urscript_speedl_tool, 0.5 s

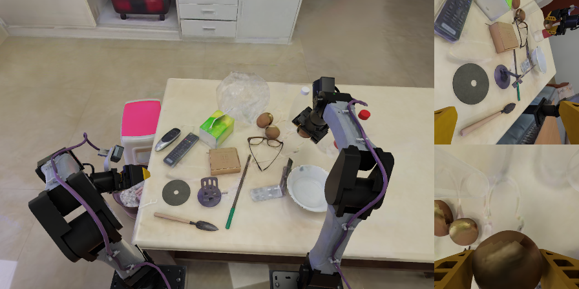R 325 699 549, 6 94 35, 67 22 -71, 56. L -219 671 346, 80 45 39, 56 -80 -22, 92. Camera 827, 1 82 57, 100 -1 0

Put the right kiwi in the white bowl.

speedl(in_tool([-0.079, 0.115, -0.045, -0.14, 0.07, -0.06]), a=5) # right
rq_move(115) # right
speedl(in_tool([0.000, 0.000, 0.000, 0.00, 0.00, 0.00]), a=5) # left
rq_move(1) # left
